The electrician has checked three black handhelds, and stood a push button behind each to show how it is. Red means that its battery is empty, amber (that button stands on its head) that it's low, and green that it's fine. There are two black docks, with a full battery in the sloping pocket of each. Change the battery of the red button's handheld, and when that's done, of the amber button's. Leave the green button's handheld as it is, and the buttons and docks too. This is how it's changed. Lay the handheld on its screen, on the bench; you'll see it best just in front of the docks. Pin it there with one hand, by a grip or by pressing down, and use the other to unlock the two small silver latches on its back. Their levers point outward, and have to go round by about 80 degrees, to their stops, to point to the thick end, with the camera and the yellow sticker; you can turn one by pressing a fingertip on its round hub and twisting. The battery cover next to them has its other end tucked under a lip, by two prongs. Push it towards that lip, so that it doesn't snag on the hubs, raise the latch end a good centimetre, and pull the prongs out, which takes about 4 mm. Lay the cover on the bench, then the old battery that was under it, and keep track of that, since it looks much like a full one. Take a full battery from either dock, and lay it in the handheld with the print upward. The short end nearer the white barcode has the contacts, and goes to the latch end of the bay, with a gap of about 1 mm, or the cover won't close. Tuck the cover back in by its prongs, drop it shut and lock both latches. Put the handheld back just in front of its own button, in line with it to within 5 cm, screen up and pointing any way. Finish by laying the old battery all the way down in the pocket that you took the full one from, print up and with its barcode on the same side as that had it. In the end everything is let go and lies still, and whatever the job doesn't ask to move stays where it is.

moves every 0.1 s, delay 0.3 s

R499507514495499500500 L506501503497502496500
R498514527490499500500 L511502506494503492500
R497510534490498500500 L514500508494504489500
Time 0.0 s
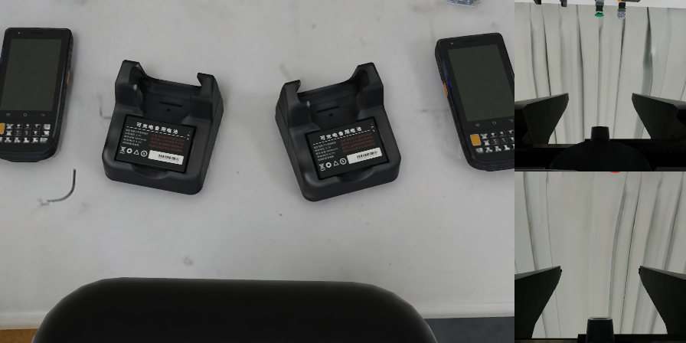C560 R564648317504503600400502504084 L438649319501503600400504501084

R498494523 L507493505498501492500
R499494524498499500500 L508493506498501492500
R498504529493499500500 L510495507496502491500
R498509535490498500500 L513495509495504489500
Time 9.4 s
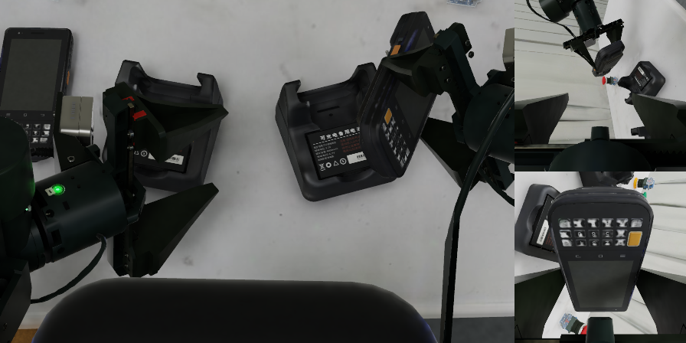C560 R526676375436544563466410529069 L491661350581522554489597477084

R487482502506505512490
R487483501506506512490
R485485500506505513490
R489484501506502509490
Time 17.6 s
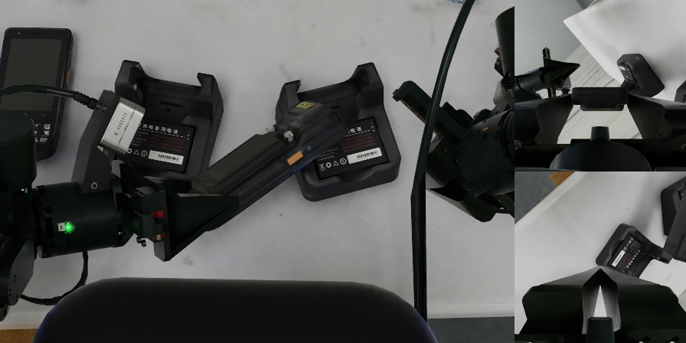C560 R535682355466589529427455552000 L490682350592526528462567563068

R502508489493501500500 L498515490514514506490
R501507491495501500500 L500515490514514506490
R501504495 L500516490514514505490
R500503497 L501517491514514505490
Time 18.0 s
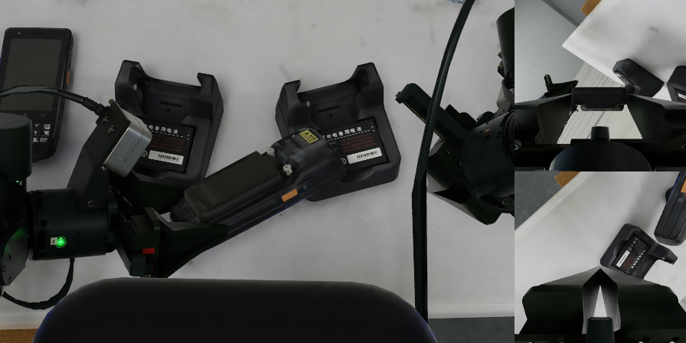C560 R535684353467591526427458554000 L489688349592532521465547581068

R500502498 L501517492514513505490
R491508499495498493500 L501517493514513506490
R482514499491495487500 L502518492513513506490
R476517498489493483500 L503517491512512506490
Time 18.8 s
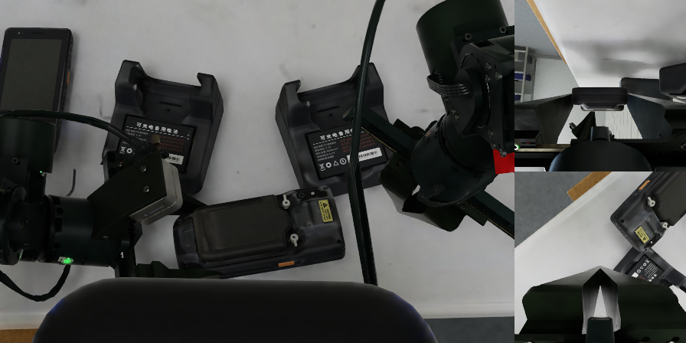C560 R528690352483598512418479553000 L488701349588546512486501599068

R492507498495498492500 L502507492495502497490
R493506497495498493500 L503505493495501497490
R495505498496498494500 L503504492495501497490
R497504499497499495500 L502502492495501497490
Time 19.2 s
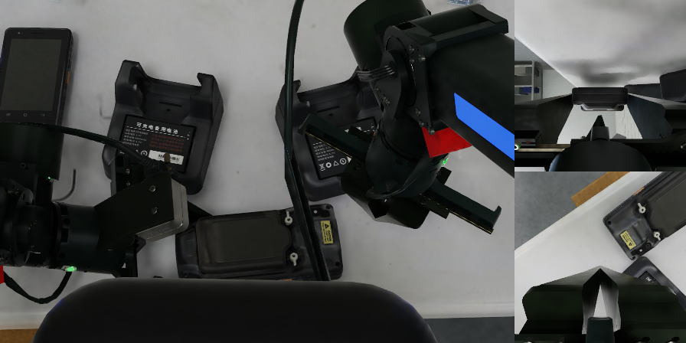C560 R524693352493600505414492550000 L488705349587548511490496599068

R499502498498499497500 L502504491494501496490
L503506491494501496490
L503506491494501497490
L502505491493501498490
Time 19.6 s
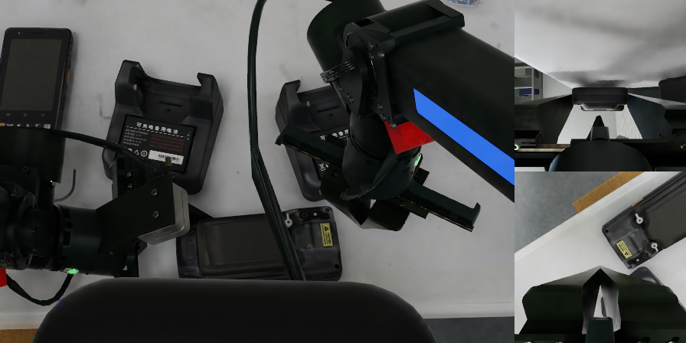C560 R522695351499600501413498549000 L488706349587548511490495599068

L501504491493500499490
L500504491493500499490
L500504491493500499490
L500504491493500499490
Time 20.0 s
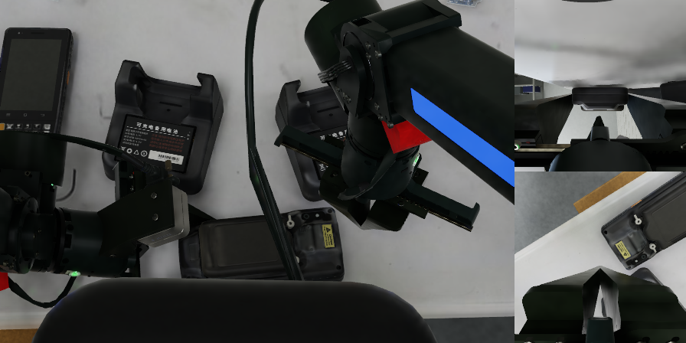C560 R522695351499600501413499549000 L489707349588546511491495599068

L500504491493500499490
L500503492494500499490
L500503493496500499490
L500502495
L500502497
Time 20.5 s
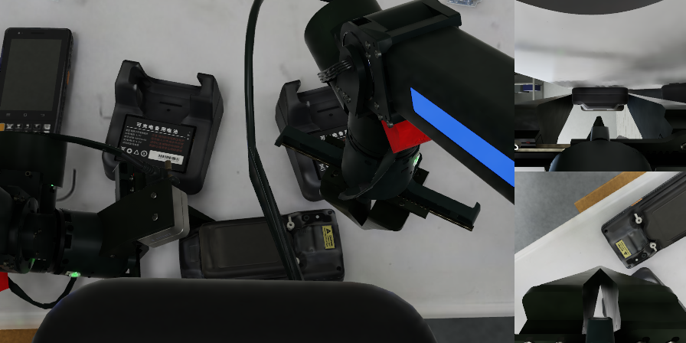C560 R522695351499600501413499549000 L489707348589545509490498600068

L500502498
hold
hold
hold
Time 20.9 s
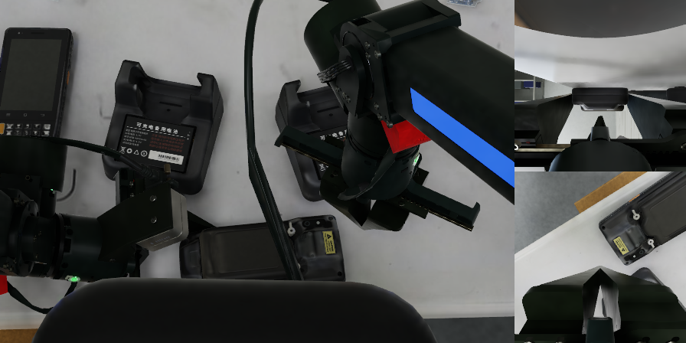C560 R522695351500600501413499549000 L489707347589545509490500600068

hold
R485503502
R471507504
R470507502
R472509504
R471510509500501500500
R480508506
R491507500
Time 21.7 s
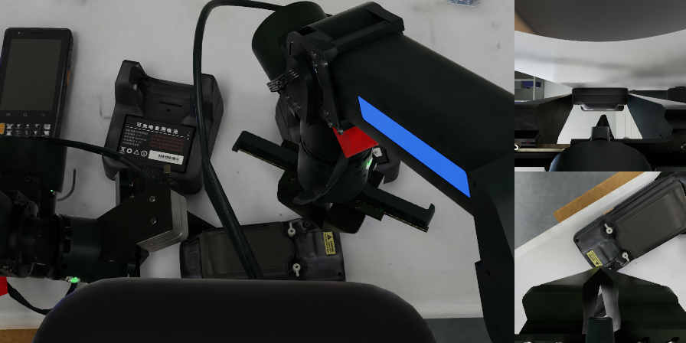C560 R512697353500600501412499547000 L489707347589545509490500600068

R500507499
R502510501
R501511501
R501512501
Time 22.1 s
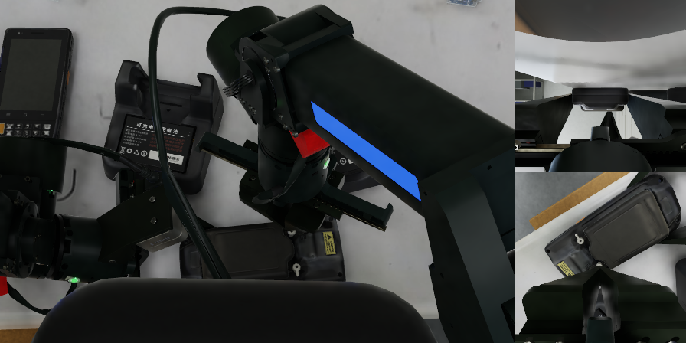C560 R506700353500600501412500547000 L489707347589545509490500600068

R501511501
R501508501
R501506501
R501506501
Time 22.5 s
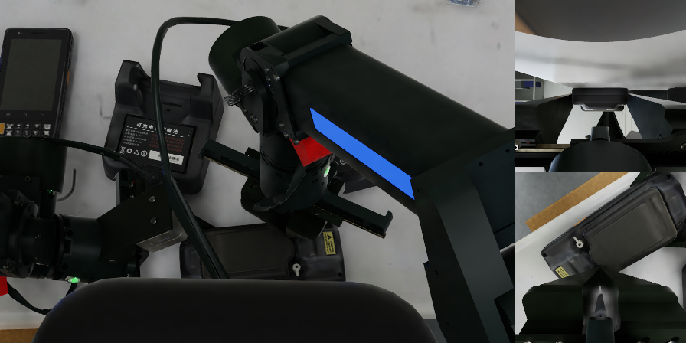C560 R506703353500600501412500547000 L489707347589545509490500600068

R501506501
R501507501500522501500
R501506501500545502500
R501506501500559502500
R501506501499563502500
R502506500499564501500
R502506500499564501500
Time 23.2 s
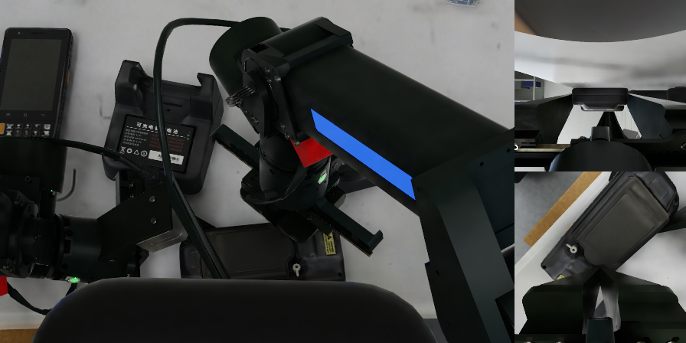C560 R506703354499600501439499579000 L489707347589545509490500600068

R502506499498564501500
R502506499498564501500
R502506498498564501500
R502506497498564501500
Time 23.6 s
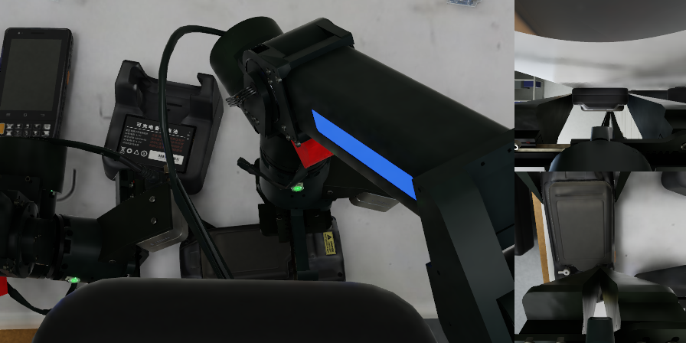C560 R505703354499600502513499599000 L489707347589545509490500600068

R502506495498541501500
R502506494497519500500
R502497493497505500500
R502488493497502500500
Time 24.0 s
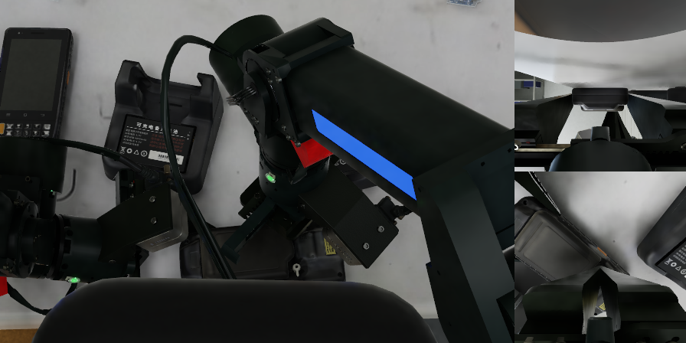C560 R505703356499600503574498567000 L489707347589545509490500600068

R503491483496501500500
R502494475
R501497473
R498499473
